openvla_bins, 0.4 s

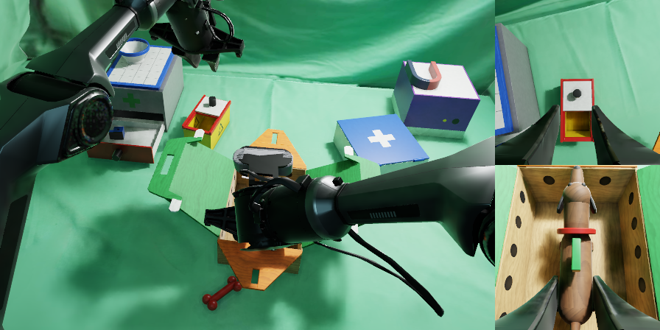R 24 93 669, 4 18 98, 99 11 -6, 30. L -76 -187 780, 12 32 94, 95 24 -21, 30. Camera 575, 4 -72 -69

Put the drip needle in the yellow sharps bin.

130 110 111 128 128 127 0 129 128 126 128 129 125 78
